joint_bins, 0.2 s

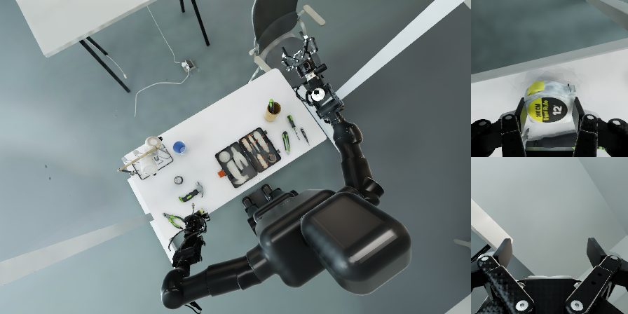R joints 53 -29 61 36 3 21 9, 659 -405 470, 96 4 27, -19 -64 75, 88. L joints -41 65 16 -92 87 -1 5, 224 402 37, 30 -9 -95, 26 97 -1, 53. Camera 259 119 1180, 13 -7 -99, -53 -85 -1

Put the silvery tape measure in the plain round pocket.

128 128 128 128 128 128 128 255 114 139 123 106 125 109 138 105
